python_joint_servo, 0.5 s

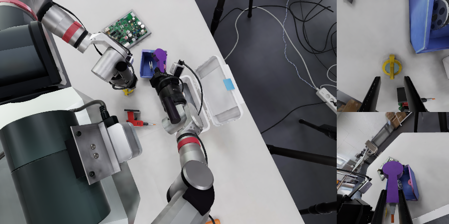R joints -71 -4 98 -47 -33 -16 -23, 267 255 135, 5 91 -41, 73 -31 -61, 20. L joints -5 63 -45 -119 28 59 -18, 111 288 66, -1 -1 -100, 80 -60 0, 48. Camera 182 -23 918, 6 14 -99, 91 -40 0
right.servo_j([-1.240, -0.072, 1.713, -0.827, -0.575, -0.286, -0.398])
right.gripper.move(0.020)
left.servo_j([-0.080, 1.102, -0.784, -2.085, 0.494, 1.033, -0.314])
left.gripper.move(0.048)

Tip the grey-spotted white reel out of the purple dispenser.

right.servo_j([-1.216, -0.053, 1.682, -0.763, -0.444, -0.322, -0.511])
right.gripper.move(0.000)
